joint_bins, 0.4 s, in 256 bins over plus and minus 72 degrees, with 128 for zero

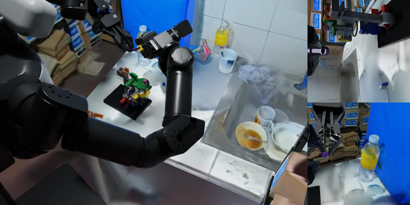R joints -54 -36 44 -96 -149 39 -56, 504 18 263, 26 71 -65, 0 -67 -74, 21. L joints -95 47 -122 -76 -105 17 53, 515 87 209, 0 -90 -44, 100 0 0, 6. Camera -143 -708 1068, 46 46 -76, 71 -70 0

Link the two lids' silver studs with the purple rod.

129 130 129 130 131 128 131 56 128 128 128 128 128 128 128 0
